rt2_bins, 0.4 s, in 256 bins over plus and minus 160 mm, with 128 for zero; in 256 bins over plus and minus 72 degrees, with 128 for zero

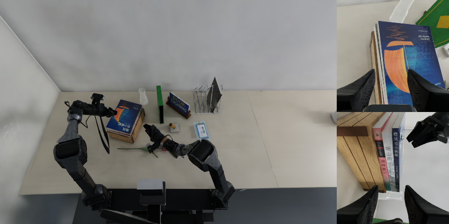R 358 84 126, 67 73 -16, 12 10 99, 41. L 450 291 167, 40 -47 -78, -42 -86 30, 51. Camera -100 -24 1043, 53 -2 -85, -2 -100 1

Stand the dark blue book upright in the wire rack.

0 128 128 128 128 128 128 148 128 128 128 128 128 128 126
